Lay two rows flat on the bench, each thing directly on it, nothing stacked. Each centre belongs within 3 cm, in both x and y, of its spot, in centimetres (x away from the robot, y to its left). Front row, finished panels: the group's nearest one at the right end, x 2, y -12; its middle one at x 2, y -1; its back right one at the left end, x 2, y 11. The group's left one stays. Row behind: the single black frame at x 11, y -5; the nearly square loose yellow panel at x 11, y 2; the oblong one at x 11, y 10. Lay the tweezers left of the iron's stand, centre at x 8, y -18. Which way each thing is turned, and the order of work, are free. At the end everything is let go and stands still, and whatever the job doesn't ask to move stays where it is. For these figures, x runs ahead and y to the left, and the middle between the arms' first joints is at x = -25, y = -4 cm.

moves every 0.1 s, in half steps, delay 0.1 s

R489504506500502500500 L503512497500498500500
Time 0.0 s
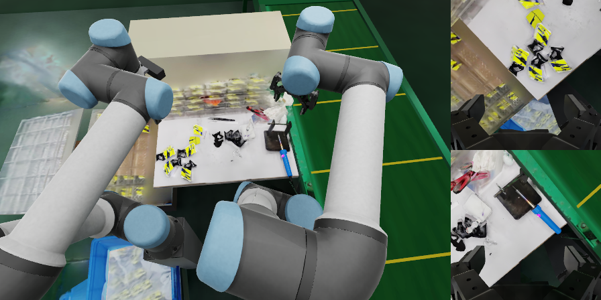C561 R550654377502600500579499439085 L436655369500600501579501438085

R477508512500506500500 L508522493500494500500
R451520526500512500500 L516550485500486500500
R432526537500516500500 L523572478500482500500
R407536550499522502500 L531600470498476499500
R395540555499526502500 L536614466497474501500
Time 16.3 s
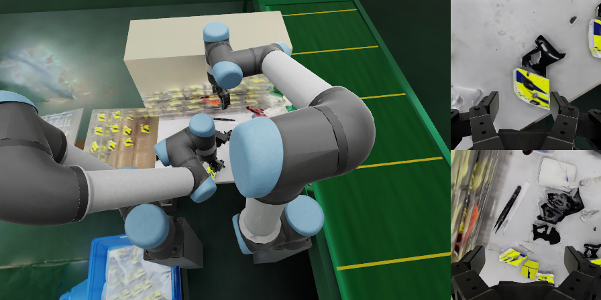C561 R492683408500600500541500409085 L479719354499600499586500448055

L423496577500540500500
L416506582500542500500
L417516581501540498500
L424518575501538498500
L449516554503526499500
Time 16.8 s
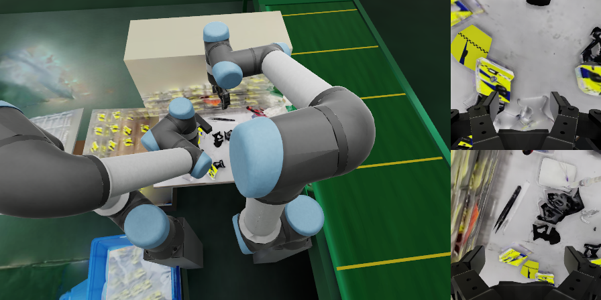C561 R492683408500600500541500409085 L462720370500600499566500425055

L468512536502516501500
L488504517
L495500511
L501496507
L501496507
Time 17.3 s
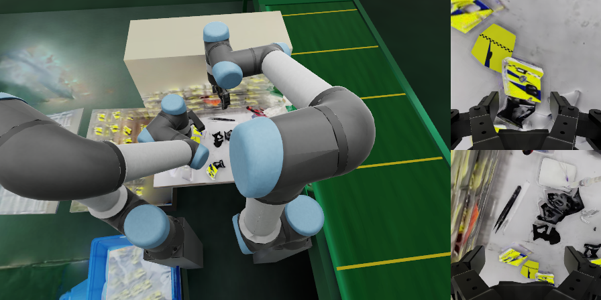C561 R492683408500600500541500409085 L456723375499600499559500419055

L501496507
L501496507
L500498504
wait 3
L500506500500496500506
L502512501500494500506
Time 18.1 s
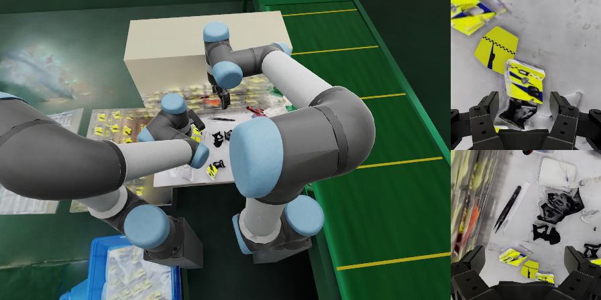C561 R492683408500600500541500409085 L456722376499600500559500419056

L502524501500490500505
L500530500500490500500
L497530497498494499500
L498522495
L496514494
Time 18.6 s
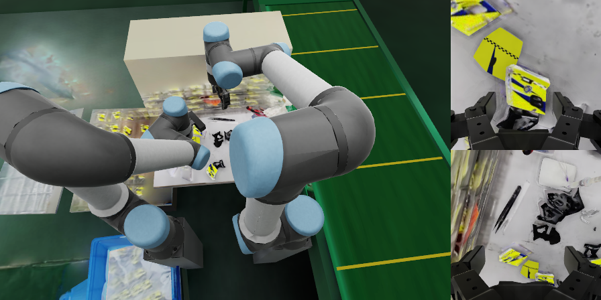C561 R492683408500600500541500409085 L457727377500600500563500423061

L498510495
L498506495
L499506493
L499504493
L499504493
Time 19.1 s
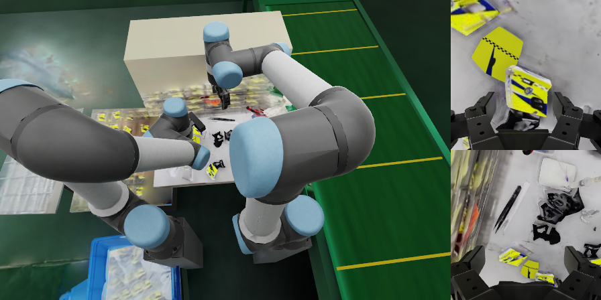C561 R492683408500600500541500409085 L456728377500600500563500423061

L500502496
hold
hold
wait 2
L500500500500500500475
L500500500500498500475
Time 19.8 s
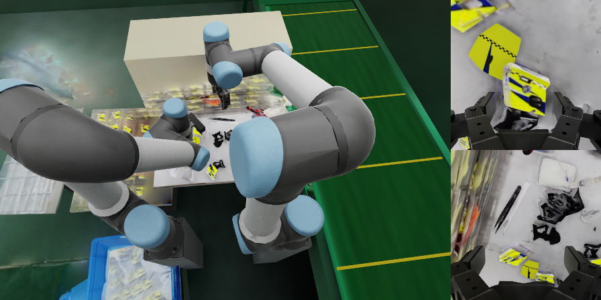C561 R492683408500600500541500409085 L456728376500600500563500423060

L500500500500500500477
L500500500500500500492
L500498500500500500492
L500498500500500500492
hold
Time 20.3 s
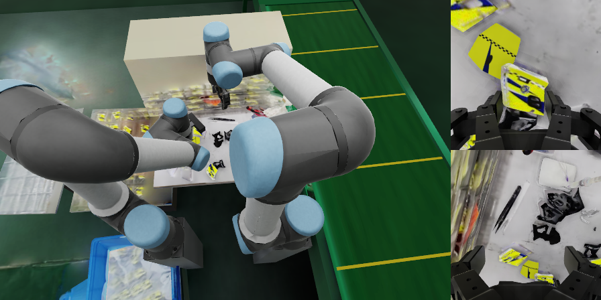C561 R492683408500600500541500409085 L456728376500600499564500423044

hold
hold
L499490502
L499482502
L500466500
L503456499502498501490
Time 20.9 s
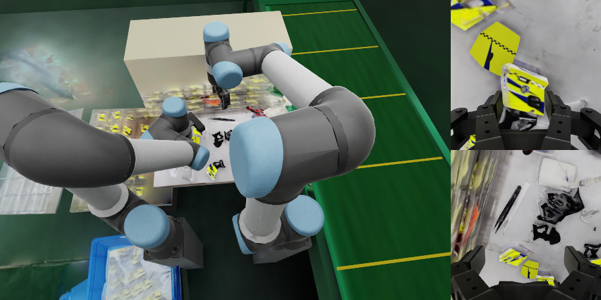C561 R492683408500600500541500409085 L456726375500600499563499423044

L504456478502480501490
L507466455502464501490
L509484427501446498490
L510496416501438498490
L506518419500442500490
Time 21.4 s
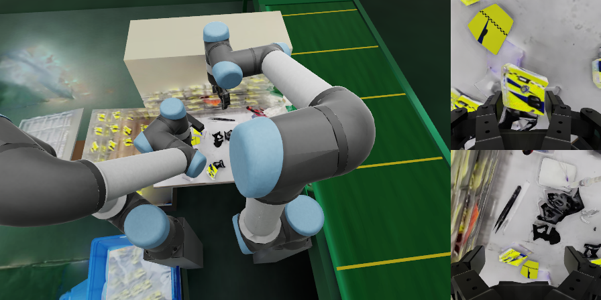C561 R492683408500600500541500409085 L457719366500600500580500440044

L505532432500452500490
L501542463500474500490
L500542485500488500490
L500530500
L498518499
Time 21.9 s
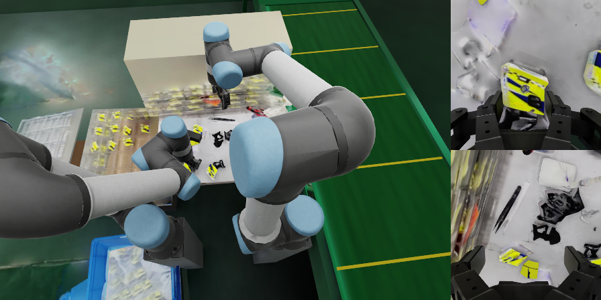C561 R492683408500600500541500409085 L458726355500600500593500463044

L498506499
L498504499
hold
hold
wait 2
R500500500500500500460 L500502500500498500540
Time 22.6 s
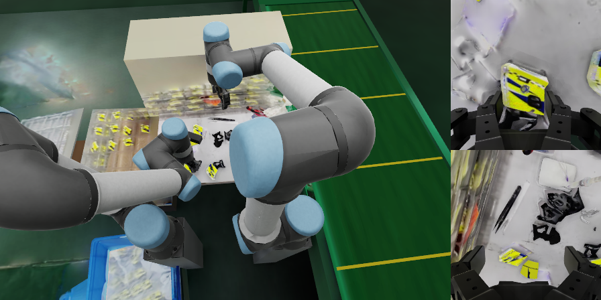C561 R492683408500600500541500409085 L458728355500600499593500463044

R500500500500500500460 L500500500500498500540
R500500500500500500460 L500500500500500500540
R500500500500500500460 L498496499500502500528
R500502500500500500460 L499482502500500500515
R500502500500502500466 L499466502
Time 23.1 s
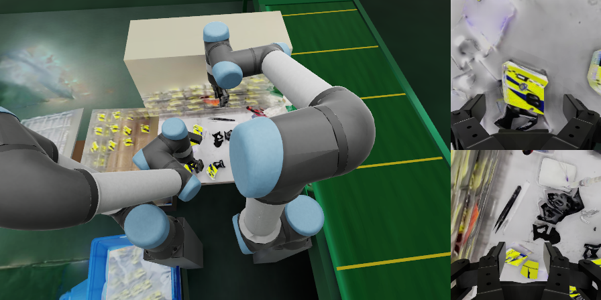C561 R492683408500600500541500409034 L458728355500600499593500463083

R498512499500516500481 L497446503
R495522496500532500500 L493434501
R492542494500556500500 L474422504
R488554492500572500500 L459416503
R486568492500590500500 L437408504
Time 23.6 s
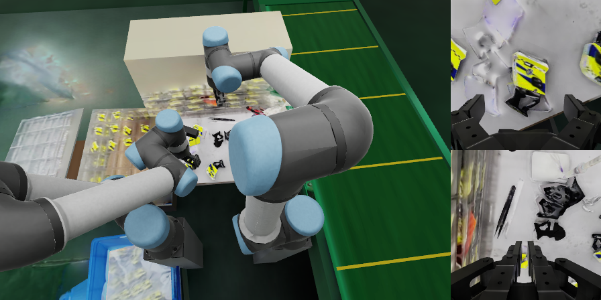C561 R491687408500600500519500402008 L454715355499600499593500463084

R485572489500600500500 L426402503
R485578489500606500500 L413394502
R483578488498606499500 L407390501
R485582489498600499500 L405388501
R485582489500594500500 L407390501
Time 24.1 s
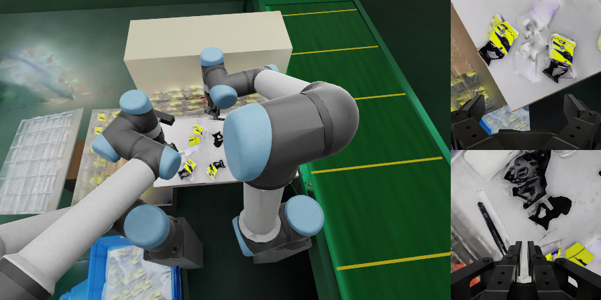C561 R487703406500600500443500418008 L436694354500600499593500463084

R489580491500576500500 L418400502
R490574493500562500500 L427410502
R495554496500536500500 L447434500
R497538497500520500500 L462450500
R501516498 L482476501
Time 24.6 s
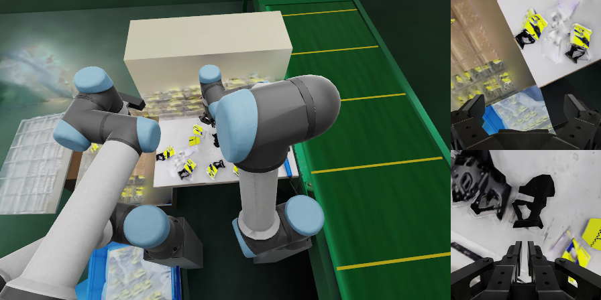C561 R485719405500600500410500456008 L420675354500600499593500463084

R501508498 L492486503
L498496504
L499496502
L499494502
L499494502
L499496502
hold
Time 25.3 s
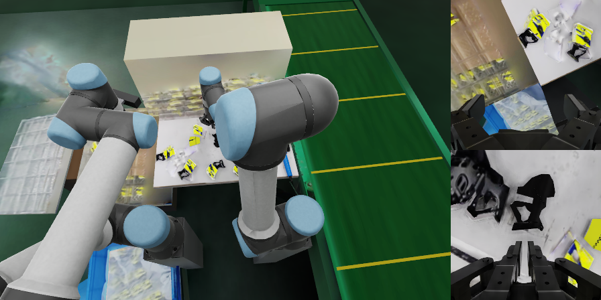C561 R485720404500600500410500457008 L418673354500600499593500463084

hold
R498508499
R496514498
R496526498500498500500
R496534498
R496532498
R496524498
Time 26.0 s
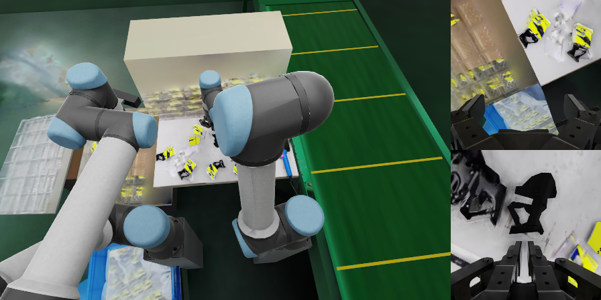C561 R485725404500600500410500456008 L418673354500600499593500463084

R498512499
R500508500
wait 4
R502500496
R503500493
R504498486500506500500
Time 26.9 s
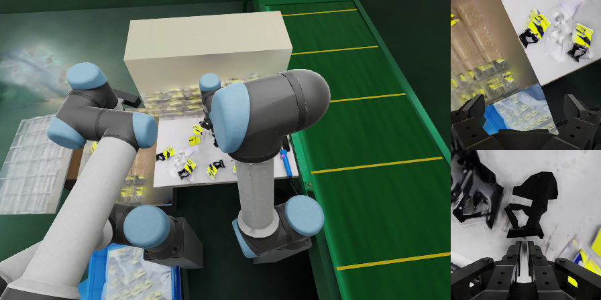C561 R484727404500600500410500456008 L418673354500600499593500463084

R506496483500508500500
R508494477500512500500
R512494475502512501500
R513496471502514501500
R514496469502514501500
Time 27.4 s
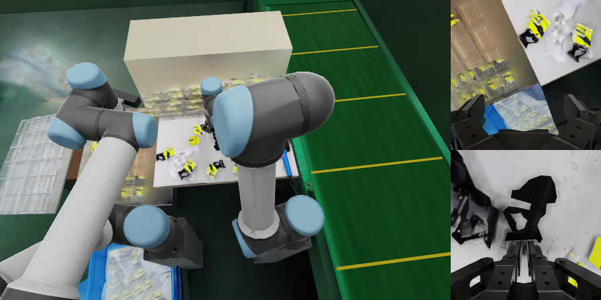C561 R486727399500600500407500463008 L418673354500600499593500463084

R512496470500514500500
R511496472500514500500
R511496476500512500500
R510498478502510501500
R507498485502508501500
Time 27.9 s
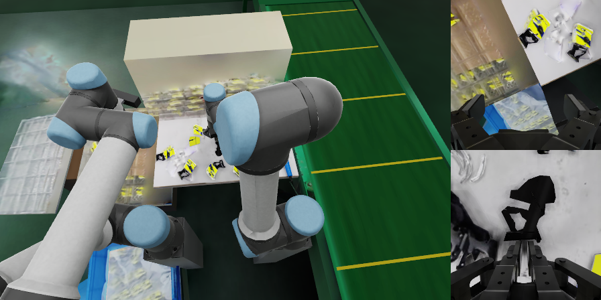C561 R489728392501600499404500472008 L418673354500600499593500463084

R505498489502506501500
R503496497
R503496499
R501496503
R499496502
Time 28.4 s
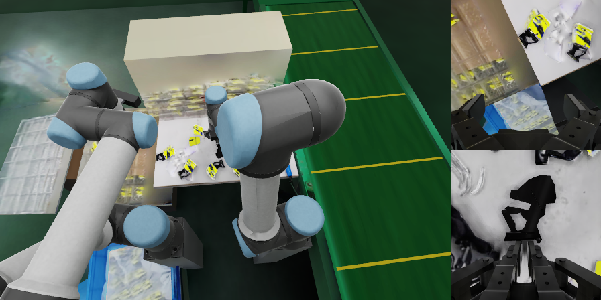C561 R490728390500600500403500475008 L418673354500600499593500463084

R498496504
R498496504
R499496502
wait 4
R500490500500500500540
R500480500500500500540
R497464501500500500540
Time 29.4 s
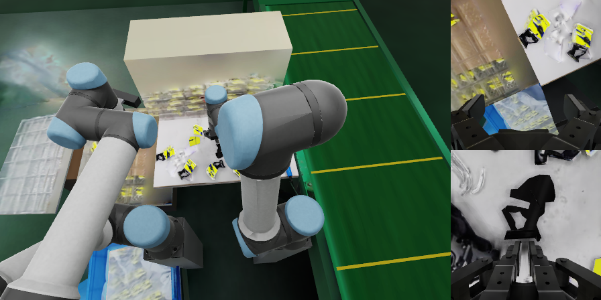C561 R490726390500600500403500475016 L418673354500600499593500463084

R495456502500502500540
R469460501500504500528
R443470500500508500515
R412490499500510500500
R399504500500514500500
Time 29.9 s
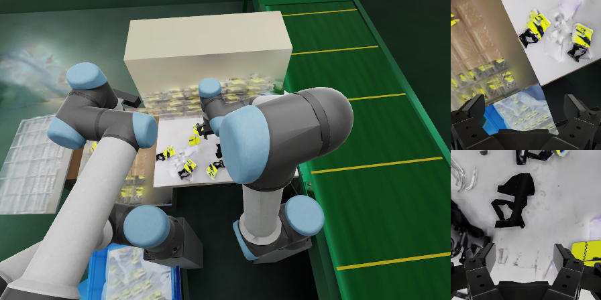C561 R483719390500600500402500479063 L418673354500600499593500463084

R397516499500514500500
R404520498500514500500
R433518498498508499500
R457516498
R483510499
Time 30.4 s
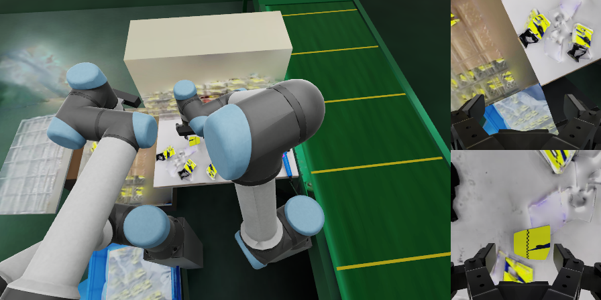C561 R464721390500600500401500488063 L418673354500600499593500463084

R492506498
hold
hold
R499504497
R499504497
R498502499
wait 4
R501506498
R499512497
R499524497
R499530497
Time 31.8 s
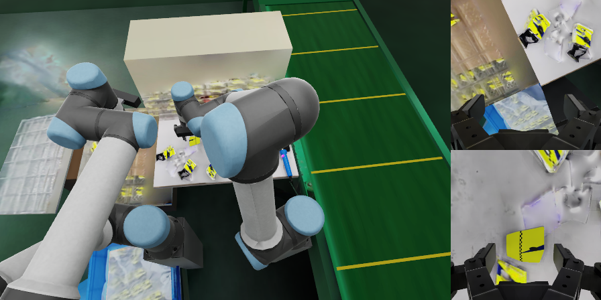C561 R462723390500600500401500488063 L418673354500600499593500463084

R501528498
R501520498
R501512498
R501508498
hold
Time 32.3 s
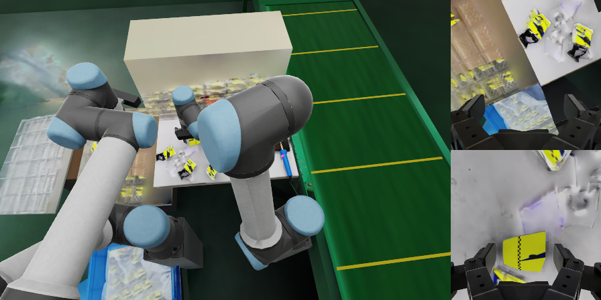C561 R462728390500600500401500488063 L418673354500600499593500463084

hold
hold
hold
R500500500500500500474
R500500500500500500474
R500500500500500500476
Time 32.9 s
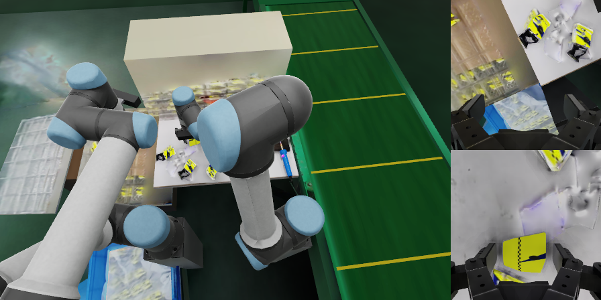C561 R462728390500600500401500488053 L418673354500600499593500463084

R500500500500500500492
R500498500500500500492
R500498500500500500492
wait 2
R500490500
R500480500
R500464500
R502454501
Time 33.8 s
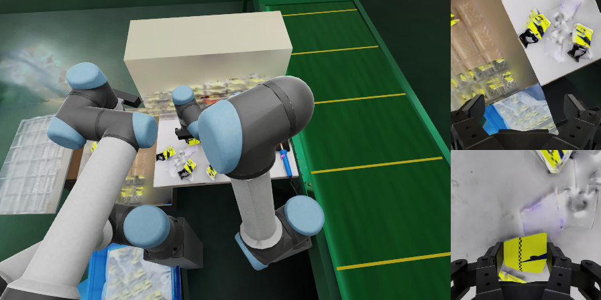C561 R462726389500600499401500488045 L418673354500600499593500463084

R517454488502502501490
R533462476502506501490
R554480459502508501490
R563494454500510500490
R558518456500510500490
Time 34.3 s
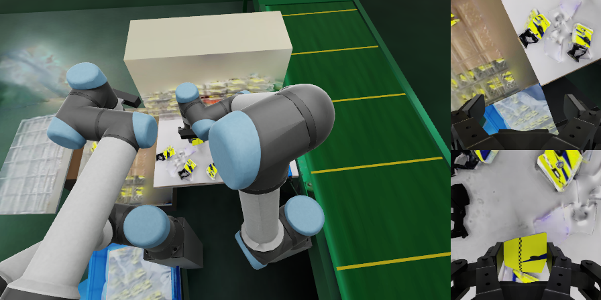C561 R468720384500600500400500491045 L418673354500600499593500463084

R546532466500508500490
R525540483
R511536494
R501524503
R501514503
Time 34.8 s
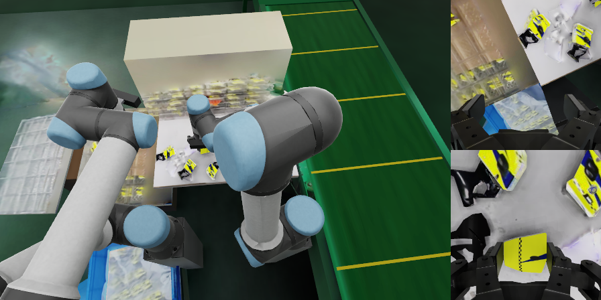C561 R476726378500600499400500495045 L418673354500600499593500463084

R501506503
R502504501
hold
hold
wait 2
R502500501502500501514
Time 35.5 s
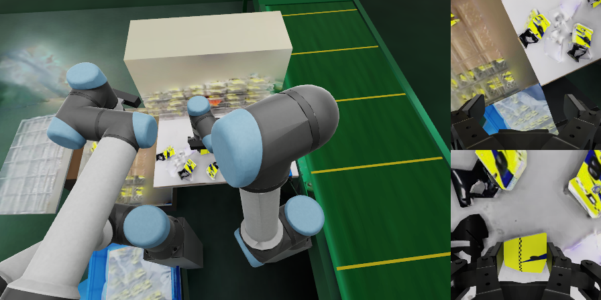C561 R476728378500600499400500495045 L418673354500600499593500463084

R500500500500500500511
R500500500500500500511
R499498502
R500484500
R500470500
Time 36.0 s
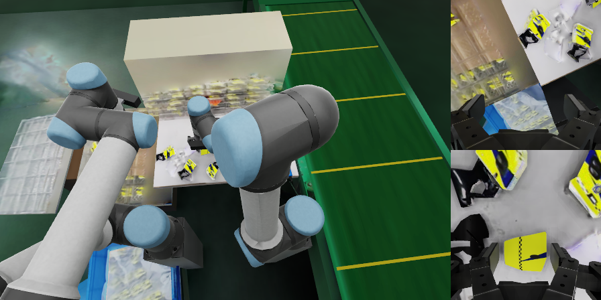C561 R476728378500600500400500495056 L418673354500600499593500463084

R497454507
R493452515
R483460541
R476474562
R465492585502502501500
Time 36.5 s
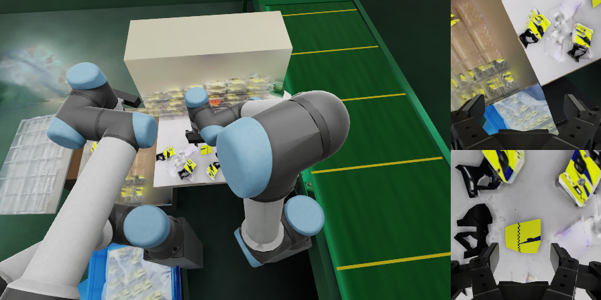C561 R474719382500600500400500495056 L418673354500600499593500463084

R463504591
R464514589
R466518583
R478516558
R485514537498502499500
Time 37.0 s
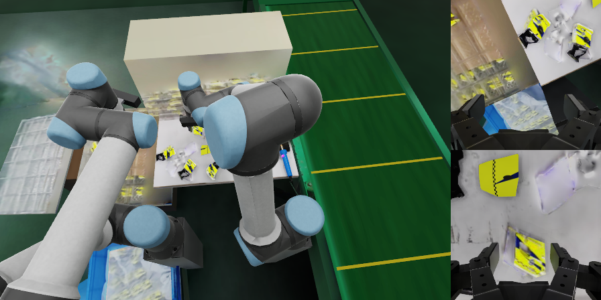C561 R466721401500600500400500496056 L418673354500600499593500463084

R496506514
R497504507
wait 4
R500506500
R498512499
R498522499
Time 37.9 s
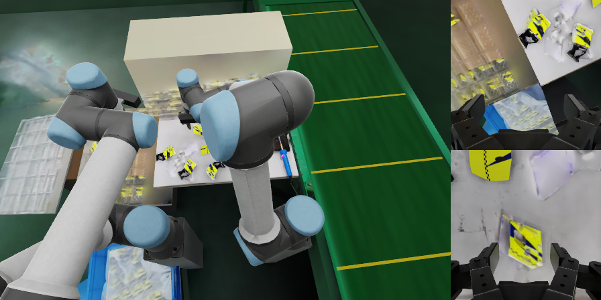C561 R465723404500600500400500497056 L418673354500600499593500463084

R499528497
R499526497
R499520497
R499512497
R499508497
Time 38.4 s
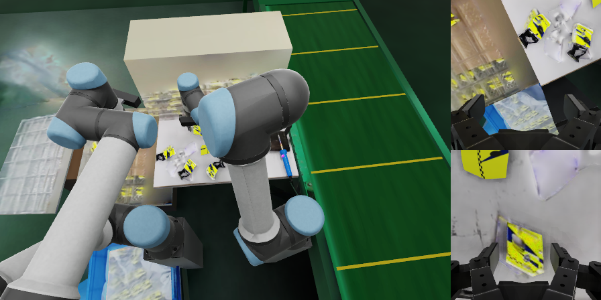C561 R465727404500600500400500497056 L418673354500600499593500463084

R500504496
R499504497
R499502497
hold
hold
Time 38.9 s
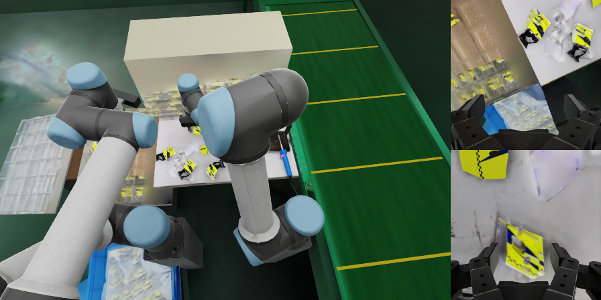C561 R465728404500600500400500497056 L418673354500600499593500463084

hold
R501500498500500500477
R501500498500498500477
R500500500500500500479
R500500500500500500493
R500500500500500500493
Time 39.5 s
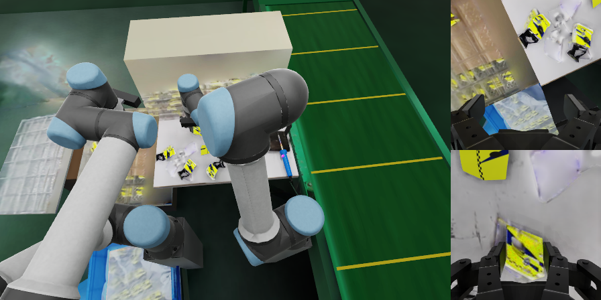C561 R465728404500600500400500497040 L418673354500600499593500463084

R500500500500500500493
hold
hold
R500490500500500500460
R500482500
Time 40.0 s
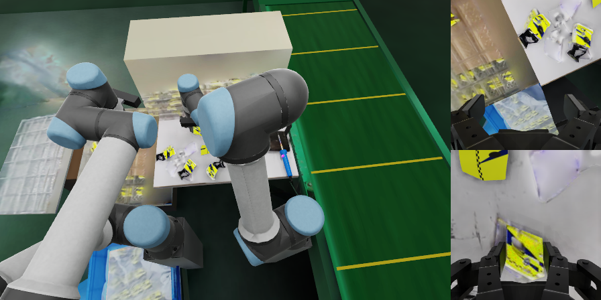C561 R465728404500600499400500497040 L418673354500600499593500463084

R500466500
R498458499
R492458479
R486464458502502501490
R478480428502506501490
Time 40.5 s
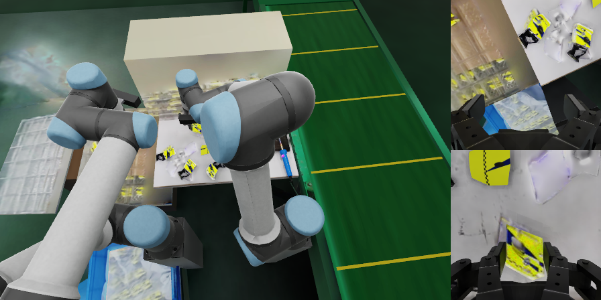C561 R464721402500600499400500497040 L418673354500600499593500463084

R473490411500508500490
R469502400500508500490
R470504403500508500490
R476520423500506500490
R483532442
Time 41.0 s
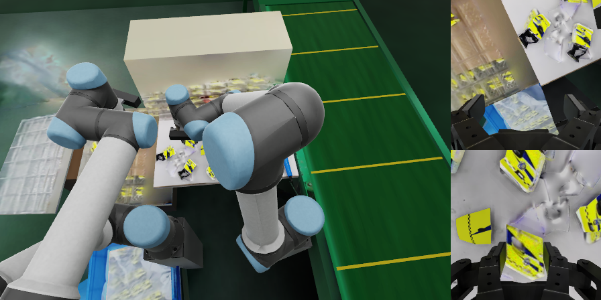C561 R458720382500600500400500502040 L418673354500600499593500463084

R492538470
R498536486
R501526498
R501516498
R501508498
